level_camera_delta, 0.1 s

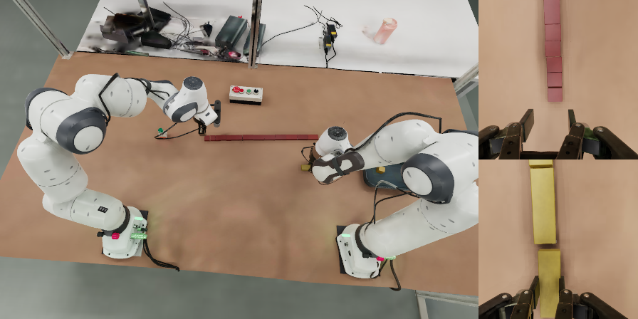R 375 1157 449, 0 100 -1, 0 -1 -100, 28. L -156 1081 614, 0 100 0, 1 0 -100, 48. Camera 1178, 1 92 39, 100 -2 0

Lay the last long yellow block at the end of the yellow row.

R505501504501498501472 L500500500
